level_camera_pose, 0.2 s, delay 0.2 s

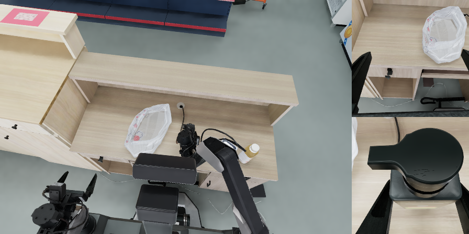R 95 925 436, 12 52 85, 99 -2 -13, 60. L -354 736 155, 9 26 96, 100 -5 -8, 106. Camera 1030, 2 87 50, 100 -2 0
R524731359512552585599498487060 L412684289509526596600495492106

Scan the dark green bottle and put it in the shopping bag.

R530718356511550586599500487044
